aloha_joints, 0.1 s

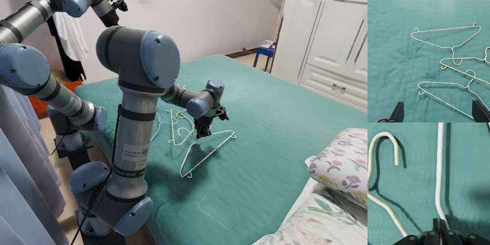R joints -67 -111 -111 -46 104 29, 533 -97 45, -7 22 -97, -11 -97 -21, 5. L joints -45 -54 -109 -86 71 41, 373 308 432, 47 1 -88, -1 -100 -1, 88. Camera -20 -804 745, 45 69 -57, 84 -55 0
[-0.792, -0.934, -1.908, -1.501, 1.242, 0.723, 1.00, -1.163, -1.945, -1.945, -0.795, 1.808, 0.507, 0.06]

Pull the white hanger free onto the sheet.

[-0.792, -0.934, -1.908, -1.501, 1.242, 0.723, 1.00, -1.149, -1.891, -1.928, -0.855, 1.799, 0.547, 0.00]
